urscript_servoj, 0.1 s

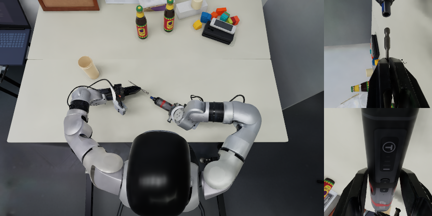R joints -89 -47 83 -26 -69 -52 48, 254 -30 68, 44 19 -88, -84 44 -32, 36. L joints -55 56 -53 48 61 -67 39, 327 118 88, 32 -92 -24, -10 22 -97, 2. Camera 38 8 808, 29 1 -96, 6 -100 1
servoj([-1.5497, -0.8250, 1.4525, -0.4623, -1.2076, -0.9081, 0.8330]) # right
rq_move(145) # right
servoj([-0.9670, 0.9793, -0.9225, 0.8460, 1.0651, -1.1765, 0.6883]) # left
rq_move(247) # left

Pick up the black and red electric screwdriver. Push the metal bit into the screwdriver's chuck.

servoj([-1.5537, -0.8267, 1.4487, -0.4662, -1.2138, -0.9073, 0.8279]) # right
rq_move(255) # right
servoj([-0.9741, 0.9863, -0.9154, 0.8443, 1.0596, -1.1883, 0.6938]) # left
rq_move(255) # left
